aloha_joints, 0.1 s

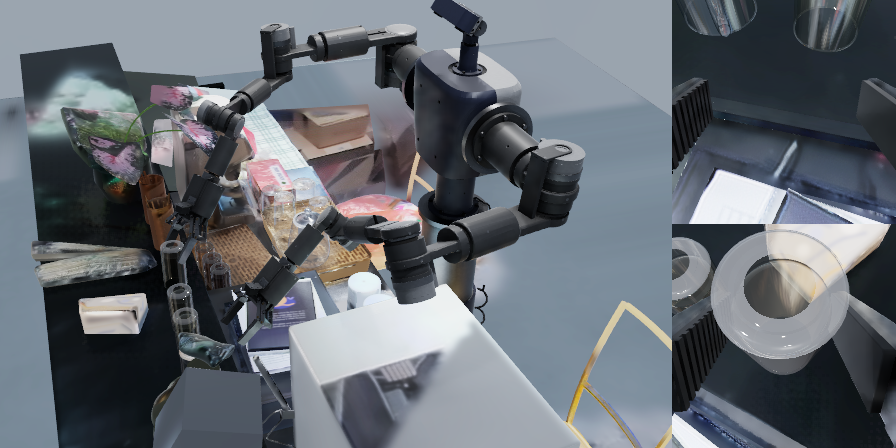R joints 0 94 5 -44 70 54 26, 746 25 334, 58 33 -74, 47 -88 -3, 51. L joints -4 76 33 -100 -38 77 -120, 662 223 233, 74 19 -64, 23 -97 -2, 74. Camera 868 1475 1382, -28 -78 -56, -94 34 0
[-0.074, 1.334, 0.570, -1.750, -0.656, 1.347, -2.089, 0.99, -0.008, 1.646, 0.095, -0.769, 1.229, 0.941, 0.455, 0.68]

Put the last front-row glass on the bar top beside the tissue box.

[-0.074, 1.334, 0.570, -1.750, -0.656, 1.347, -2.089, 1.00, -0.081, 1.745, 0.190, -0.604, 1.120, 0.971, 0.392, 0.45]
